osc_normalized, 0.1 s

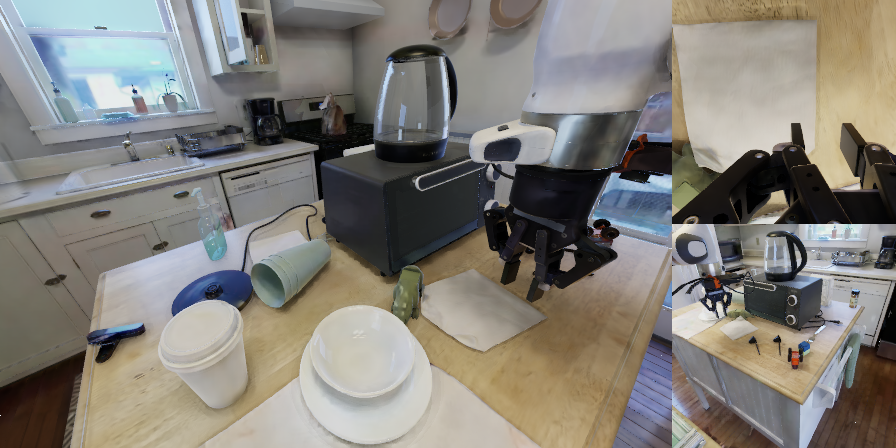R 441 57 100, -1 -2 -100, -95 30 0, 33. Camera 379 410 351, 71 -53 -47, -63 -78 -7

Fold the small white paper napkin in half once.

[-0.001, -0.001, -0.002, 0.000, 0.000, 0.000, 0.25]
